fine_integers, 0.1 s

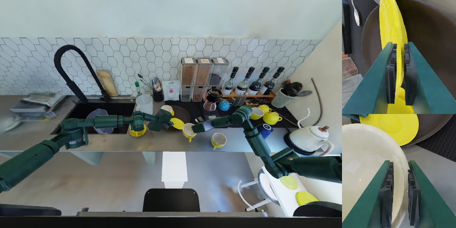R 487 -149 128, 39 44 -81, 49 -84 -22, 11. L 558 -1 72, 32 -62 -72, -34 63 -70, 7. Base. Camera 62 0 747, 66 0 -75, 0 -100 0
48668,-14879,12849,-26163,-6130,-7205,1137,55839,-67,7176,-6689,26762,-10908,733,0,0,0

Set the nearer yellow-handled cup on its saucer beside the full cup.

48667,-14885,12831,-26176,-6139,-7202,0,55126,1079,10608,-7318,26192,-11204,0,13,0,-17
